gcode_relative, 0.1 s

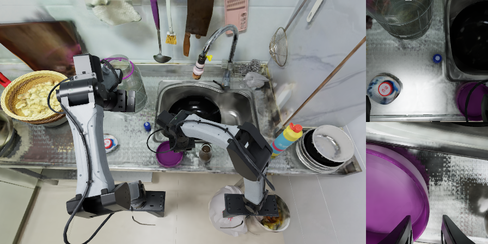R 211 60 54, 0 1 -100, 17 -99 -1, 28. L 274 276 314, 51 1 -86, 0 -100 -1, 98. Camera -99 35 845, 49 3 -87, 4 -100 -1

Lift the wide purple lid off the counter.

T1 G91 G1 X-0.1 Y-0.5 Z-6.0 A0.0 B0.0 C0.0 S27.9
